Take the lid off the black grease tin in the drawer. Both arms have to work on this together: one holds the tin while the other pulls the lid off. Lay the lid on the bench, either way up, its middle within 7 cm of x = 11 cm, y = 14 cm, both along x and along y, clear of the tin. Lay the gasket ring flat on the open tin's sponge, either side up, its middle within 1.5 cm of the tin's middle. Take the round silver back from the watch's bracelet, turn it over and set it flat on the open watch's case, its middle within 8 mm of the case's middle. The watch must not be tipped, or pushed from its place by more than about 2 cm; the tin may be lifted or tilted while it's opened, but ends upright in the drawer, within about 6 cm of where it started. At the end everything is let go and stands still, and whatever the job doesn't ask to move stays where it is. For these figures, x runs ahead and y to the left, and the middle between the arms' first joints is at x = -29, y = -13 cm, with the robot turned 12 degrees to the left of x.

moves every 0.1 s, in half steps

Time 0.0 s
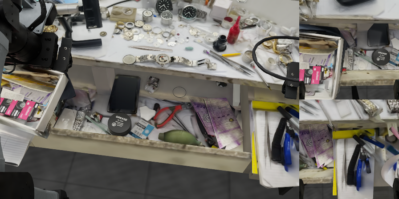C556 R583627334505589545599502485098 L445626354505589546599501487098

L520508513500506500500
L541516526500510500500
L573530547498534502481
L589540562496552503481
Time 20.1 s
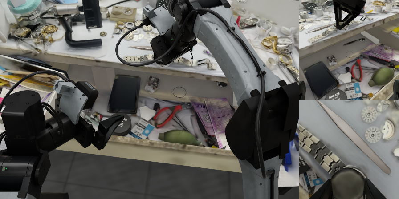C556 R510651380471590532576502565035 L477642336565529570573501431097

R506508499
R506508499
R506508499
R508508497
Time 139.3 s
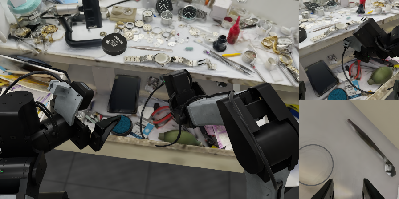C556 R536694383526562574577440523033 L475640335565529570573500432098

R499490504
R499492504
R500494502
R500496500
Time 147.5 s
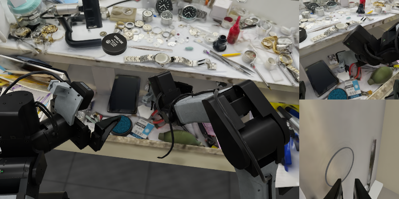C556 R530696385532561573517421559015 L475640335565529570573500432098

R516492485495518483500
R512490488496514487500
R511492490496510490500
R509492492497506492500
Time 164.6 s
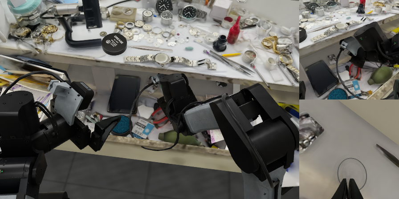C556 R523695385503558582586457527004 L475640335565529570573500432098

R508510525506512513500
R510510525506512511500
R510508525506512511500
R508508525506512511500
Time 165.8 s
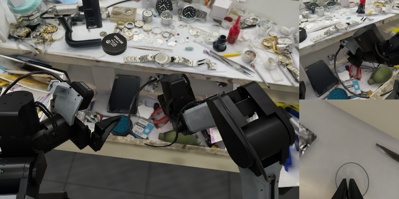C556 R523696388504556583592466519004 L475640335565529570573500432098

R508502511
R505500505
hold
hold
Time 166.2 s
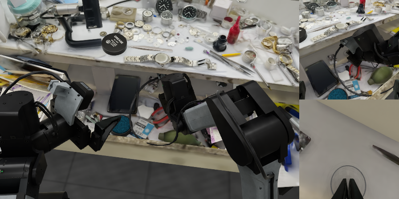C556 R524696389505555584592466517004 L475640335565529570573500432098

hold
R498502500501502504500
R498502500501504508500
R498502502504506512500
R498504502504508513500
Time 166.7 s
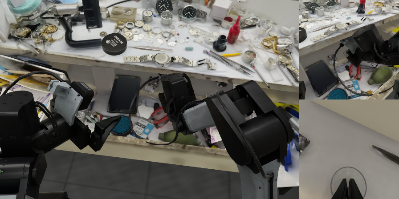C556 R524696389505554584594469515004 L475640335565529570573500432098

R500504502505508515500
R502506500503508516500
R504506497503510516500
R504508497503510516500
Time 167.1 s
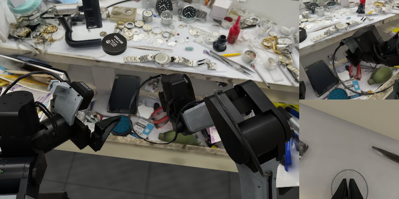C556 R524696390505552585596473511004 L475640335565529570573500432098

R506508497503512520500
R506508497504514524500
R506508497504516526500
R506508497507518529500
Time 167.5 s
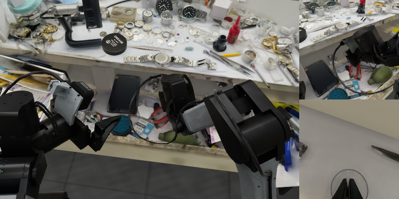C556 R524697390505552585596475509004 L475640335565529570573500432098

R508508497508520533500
R508508499508522535500
R506508499509524541500
R506508499510526545500
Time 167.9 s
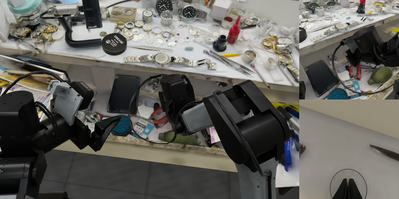C556 R525697390507552585596475508003 L475640335565529570573500432098

R506508499510526549500
R506510499511528553500
R504510499509526551500
R504508499509526551500
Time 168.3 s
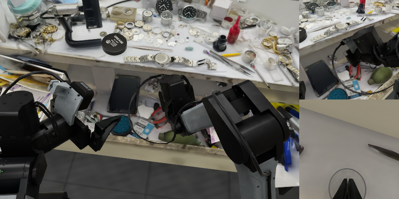C556 R525696390509551585597475505003 L475640335565529570573500432098

R504510499509524551500
R504510499509524551500
R502510500509522551500
R502510500509522551500
R502510500509522551500
R502510500509522551500
R502510500509522551500
R502510500509522551500
R502510500509522551500
R502510500509522551500
R502510500509522551500
R502510500509522551500
R502510500509522551500
R502508500508520547500
R502508500507518543500
R502508500506516537500
R502506500505512532500
R502506500502510526500
R500506500501506520500
R500504500500504514500
R500504500499500508500
R500502500498498502500
R500502500495494497500
R498502500494492491500
R498502500493490485500
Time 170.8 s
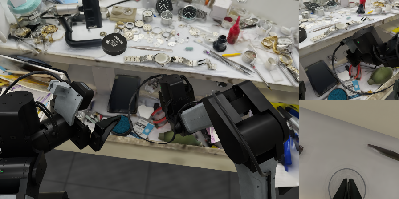C556 R525696390509551585596474506003 L475640335565529570573500432098

R498502498494484489500
R495504497495478495500
R493506495494478501500
R490506491495478505500
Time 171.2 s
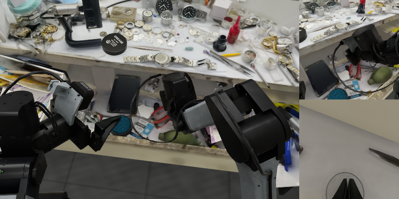C556 R525696391505552585595472512003 L475640335565529570573500432098

R488508488497484509500
R489508486498490512500
R492506487498494511500
R494506487497494507500
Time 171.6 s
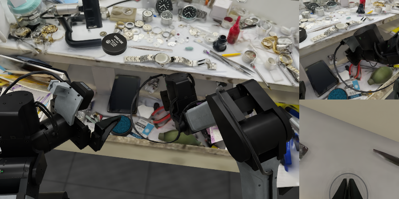C556 R524697391500552585596476514003 L475640335565529570573500432098

R496506487497494505500
R496506487496496503500
R496506487
R498506488
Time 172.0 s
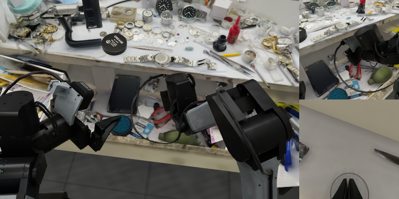C556 R524697391499552586596477515003 L475640335565529570573500432098

R498504488
R498504488
R498504488
R500504490
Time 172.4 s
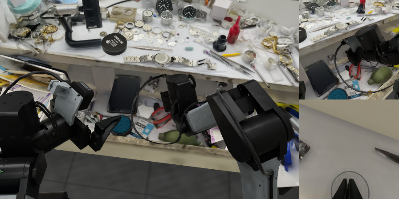C556 R524697390498552585596478515003 L475640335565529570573500432098

R501504494
R502504498
hold
hold
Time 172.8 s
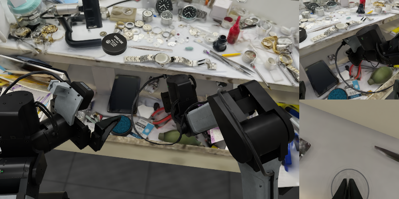C556 R524697390498552585596478516003 L475640335565529570573500432098

R502504500498502502500
R502504500499504504500
R502506502499506508500
R500508502500508510500
R500506502500510514500
R500508502501512516500
R502508502501514520500
R503508504504516522500
R505508503504518524500
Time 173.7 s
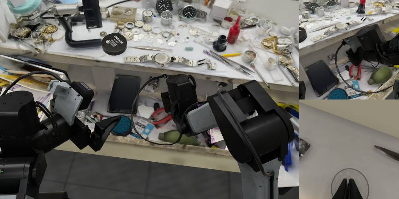C556 R524697390499552585596478515003 L475640335565529570573500432098

R505508503505518528500
R503508504504518526500
R500508502502516526500
R500508502502514524500
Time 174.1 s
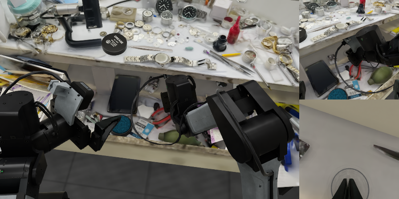C556 R524697390500552585597479513003 L475640335565529570573500432098

R500508502502514524500
R498508502502514524500
R500508502502514524500
R500508502502514524500
R500508502502514524500
R498508502502512524500
R500508502502514524500
R498508502502514524500
R500508502502514524500
R500508502502512524500
R500508502502512524500
R498508502502512524500
R500508502502512522500
R500506502502512522500
R500506502501512520500
R500506502501510518500
R500506502501510518500
R500506502501508516500
R500506502502508514500
R500504502500508512500
R500504502502506512500
R500504502502506510500
R500504502499504508500
R500502500501504506500
hold
R500502500501502504500
R500502500498502502500
R500502500498500500500
hold
R498500500500498498500
R500500500499498496500
R500500500499498494500
R500500500499496492500
R498500500499496492500
R500500500498494490500
R498498500498494488500
R500498500496494487500
R498498498496494487500
R500498498495494485500
R502498500495494483500
R502496500497494480500
R504496499497494480500
R504496499497494480500
R504498497496494478500
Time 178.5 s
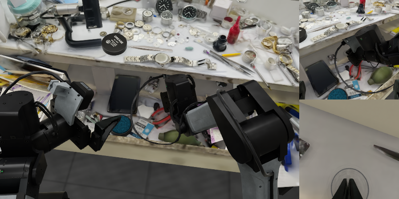C556 R524697390500553585596477514003 L475640335565529570573500432098

R504498497496494478500
R504498497497496480500
R504498497499498482500
R504496499499498484500
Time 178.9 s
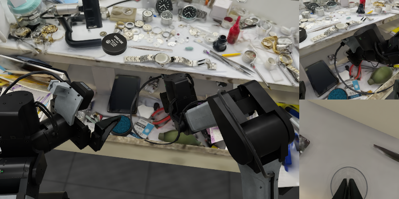C556 R524697389502555584595472516003 L475640335565529570573500432098

R504496499499498484500
R504496499499498484500
R504494499500498486500
R502494500500498488500
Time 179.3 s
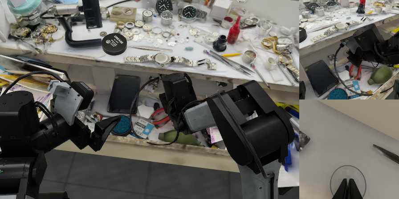C556 R525697389504555583593467517003 L475640335565529570573500432098

R502494500500498490500
R500492500501498494500
R498492500501498496500
R498490502501498496500
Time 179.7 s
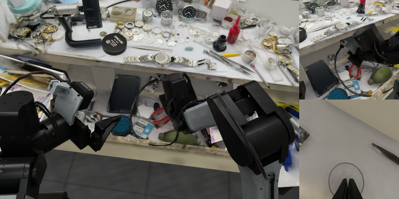C556 R525697388506556583591462519003 L475640335565529570573500432098

R496490503
R497490505
R495490505
R495490505
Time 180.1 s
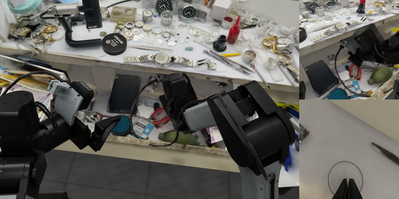C556 R525697388507557582590461520003 L475640335565529570573500432098

R495490505
R495490505
R495490505
R495492505
R495492505
R495492505
R495492505
R495492505
R495492505
R495492505
R497492505
R497492505
R499494504
R499494504
R499494504
R501496504
hold
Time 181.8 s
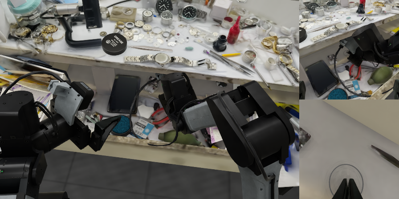C556 R525696388506555583590461519003 L475640335565529570573500432098

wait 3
R502498500
R500496500
R500494500
R500492500
R502494500
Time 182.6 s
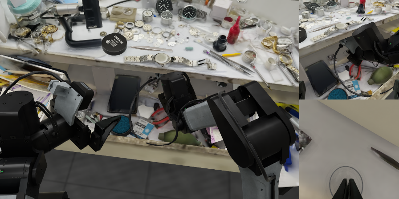C556 R524695389506555583590461519003 L475640335565529570573500432098

hold
hold
hold
hold
hold
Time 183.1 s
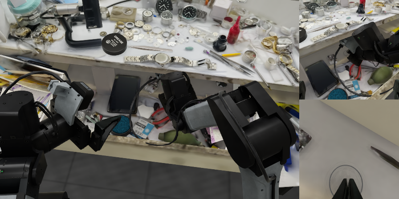C556 R525695388506556583590461520003 L475640335565529570573500432098

hold
hold
R498500498499498496500
R497504496499494492500
R499502494498492490500
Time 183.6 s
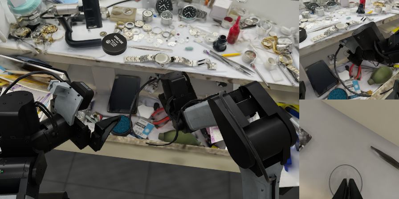C556 R525695388506556583589460521003 L475640335565529570573500432098

R499504492496490487500
R498504490495490485500
R498506490495490485500
R496506488493488485500
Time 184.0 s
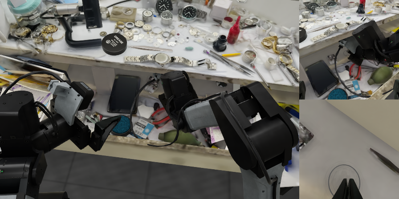C556 R525694388506556583586456524003 L475640335565529570573500432098

R495508485493488483500
R495508483493488483500
R495510483493488483500
R493510481491488483500
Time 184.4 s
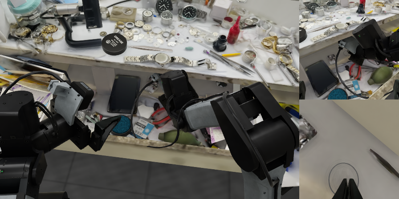C556 R524693387506557582582450529003 L475640335565529570573500432098

R494510479491488483500
R492510479491488481500
R495510481493486481500
R495510481493486481500
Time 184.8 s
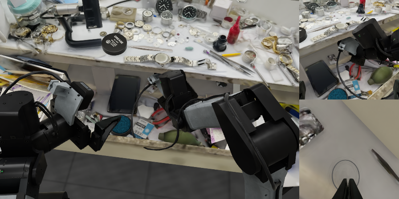C556 R524693386505559581576445535003 L475640335565529570573500432098

R497510480493488483500
R494510479491488483512
R492510479491488483512
R492510479491488481507
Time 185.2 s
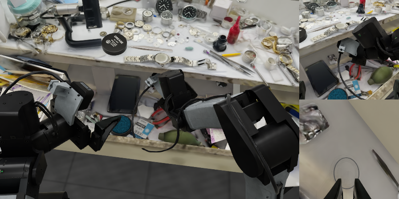C556 R523692385505560580570441540015 L475640335565529570573500432098

R495510481491488481500
R497508480491490481500
R497508482491490481500
R497508482491490481500
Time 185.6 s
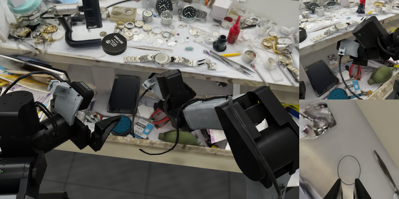C556 R522691383505562578564438545015 L475640335565529570573500432098

R497508484490490479500
R497508484490490479500
R499508484490492479500
R501508484490492479500
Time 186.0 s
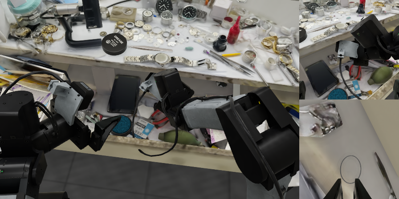C556 R521690382505564577557435550015 L475640335565529570573500432098

R501508484490492479500
R501510484490492479521
R502512486488492480521
R502512486488492480511
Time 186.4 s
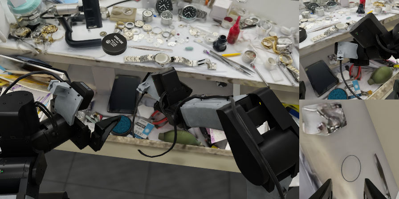C556 R520690381505565576551433554035 L475640335565529570573500432098

R504514485486492478500
R504516485486492478500
R504516485486490478500
R505518483486490478500
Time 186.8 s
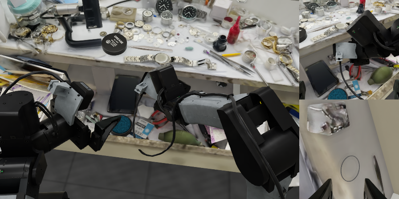C556 R519689381506567574544432559036 L475640335565529570573500432098

R505520483486492478500
R503520483484492478500
R503520483484492478500
R504520485486492480500
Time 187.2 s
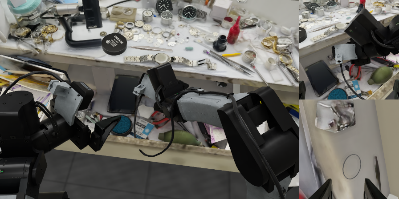C556 R519689380508571570536432564036 L475640335565529570573500432098

R504520489489492482500
R505520491491496485500
R505520491492498487500
R505520491492498491500
